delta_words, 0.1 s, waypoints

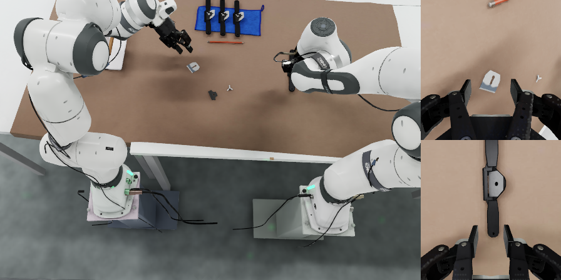R 344 1033 700, 4 98 20, 99 -2 -13, 38. L -94 1052 825, 55 81 -20, 73 -58 -36, 60. Camera 1114, 1 93 37, 100 -1 0

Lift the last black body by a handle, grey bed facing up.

R right 4 down 11 near 8 ccw 1 tipleft 1 open 1 L right 1 tipnear 1 open 1
